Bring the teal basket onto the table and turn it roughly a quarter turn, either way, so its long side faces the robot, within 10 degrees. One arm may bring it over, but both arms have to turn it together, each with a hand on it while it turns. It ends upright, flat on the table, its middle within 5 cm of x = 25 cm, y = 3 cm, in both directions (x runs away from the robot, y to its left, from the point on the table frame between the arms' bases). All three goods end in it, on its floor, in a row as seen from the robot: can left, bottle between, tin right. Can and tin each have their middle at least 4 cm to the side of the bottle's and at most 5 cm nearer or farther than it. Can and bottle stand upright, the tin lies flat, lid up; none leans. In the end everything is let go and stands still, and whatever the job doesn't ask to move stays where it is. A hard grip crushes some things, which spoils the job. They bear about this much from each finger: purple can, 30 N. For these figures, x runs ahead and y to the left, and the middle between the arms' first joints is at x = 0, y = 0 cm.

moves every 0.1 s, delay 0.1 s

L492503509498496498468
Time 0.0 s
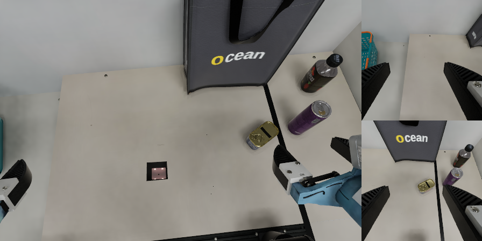C567 R557596279493565576599498511095 L416593269492564577599497512096

L484506519497493496468
L466513536494485492481
L454516551493481488500
L441519553494476486500
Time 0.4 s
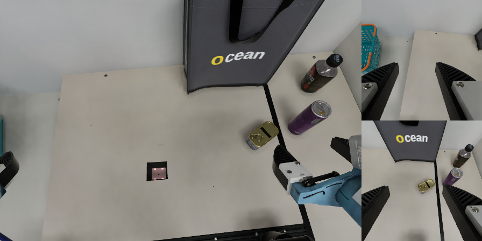C567 R557596279493565576599498511095 L409597275487570571597495523065

L433521549496472485500
L427523536498470484500
L423525527499470485500
L421526515500470486500
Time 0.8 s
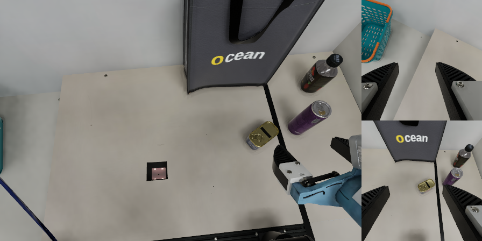C567 R557596279493565576599498511095 L387607290479579557583484553065

L420528507501470486500
L421530497503470487500
L422531491504470487500
L424531483504470488500
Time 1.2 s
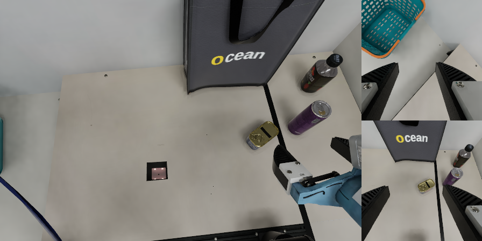C567 R557596279493565576599498511095 L361619291473585546557476578065

L425531477505470489500
L429532469505470490500
L431532464506470490500
L435533459506471491500
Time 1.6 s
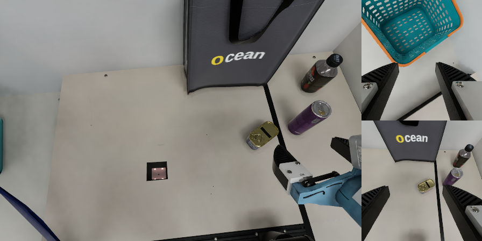C567 R557596279493565576599498511095 L337632282471588537524469592065

L438533454506471491500
L443532451506471492500
L446532449506472492500
L457524459506477495500
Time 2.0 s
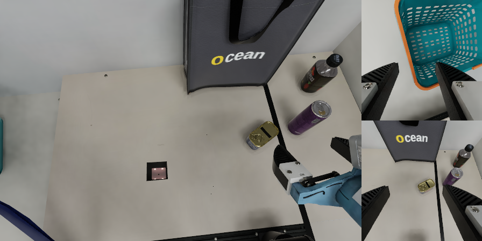C567 R557596279493565576599498511095 L317645265471591530490466594065

L466518469505482497500
L480507484504490499500
L488500497503495500500
L493496502503498501500
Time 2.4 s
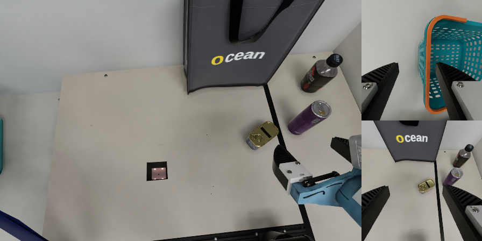C567 R557596279493565576599498511095 L308652254470592526471465589065

L496495503502499501500
L497496503
L497496503
L498497503
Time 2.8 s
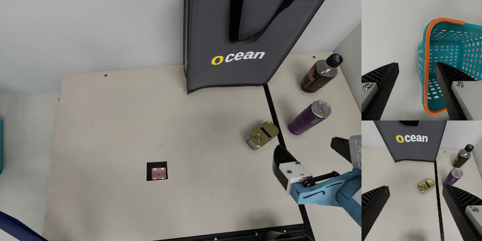C567 R557596279493565576599498511095 L307652255469591527471464589065

L499499502
hold
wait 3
L493510505
L486520511
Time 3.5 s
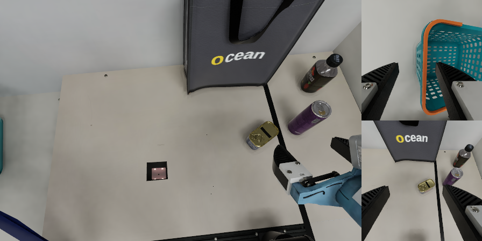C567 R557596279493565576599498511095 L306651255469591528470463588065

L476533518500499500500
L470541524
L470542523
L473540520
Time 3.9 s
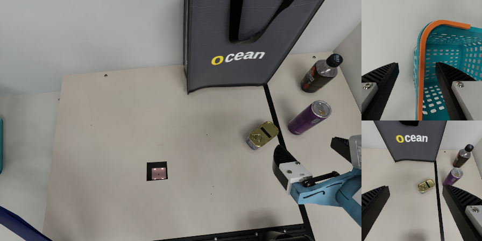C567 R557596279493565576599498511095 L299663261471592528468463588065

L478533514
L482527511500500503500
L488515507500500503460
L493505504500500503460
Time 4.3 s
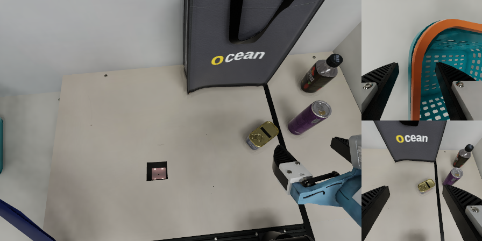C567 R557596279492565576599498511095 L294675265471592527468464587058

L496498503500501503460
L496496502500501503468
L497497502500501502480
L497497502500499502485
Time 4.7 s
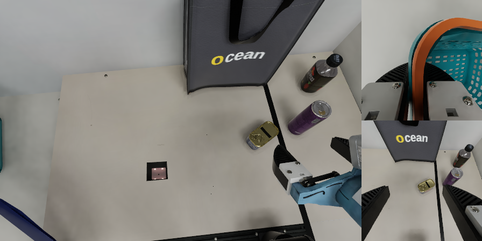C567 R557596279492565576599498511095 L293677266470592527469464588016

L497497502500499502485
L497497502500499501485
L496484503
L494471505
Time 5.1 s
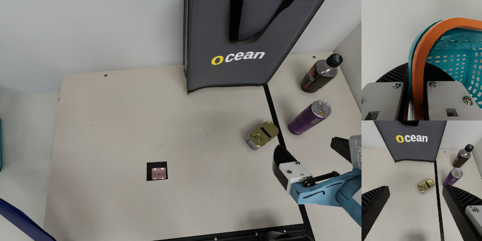C567 R557596279492565576599498511095 L293677266470592527469464588016

L494459507
L493449508
L495458507
L497472504502499502490
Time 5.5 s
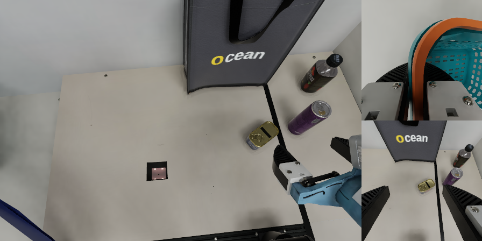C567 R557596279492565576599498511095 L291668267471592525469466589016

L499484502
L500487501
L500487501
L499487502
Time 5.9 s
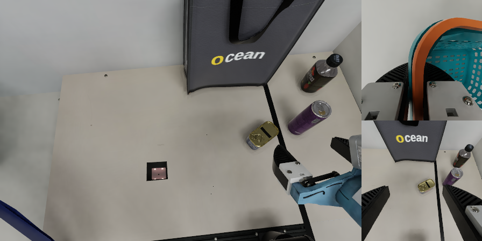C567 R557596279492565576599498511095 L291666268471592525469466589016

L499487502
L499488502
L498490502
L498493501
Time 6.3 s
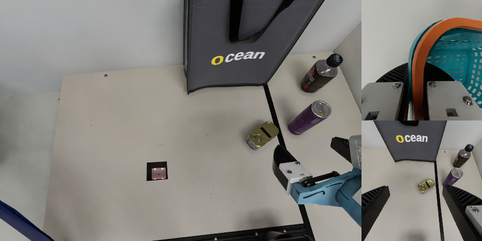C567 R557596279492565576599498511095 L291664268470592526469465588016

L499497501
hold
hold
hold
R494498507502495497469 L503491491
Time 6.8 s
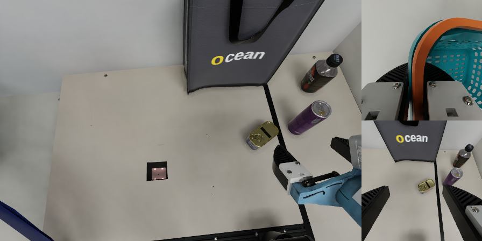C567 R557596279492565576599498511095 L290663268469591526469464588016

R488496515505490494469 L505481481
R474493530503480486481 L513465465
R466491545501472478500 L520454451500501500490
R457491549501466473500 L541458456
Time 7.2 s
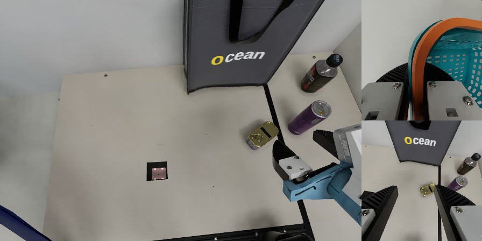C567 R550595285485566573594488531065 L293653261469591527469463588016

R453492546503463472500 L560468468500502499490
R447495537504461473500 L576485488499503499490
R445499531505460474500 L582497504500504499490
R442504524507460475500 L582502510500503500490
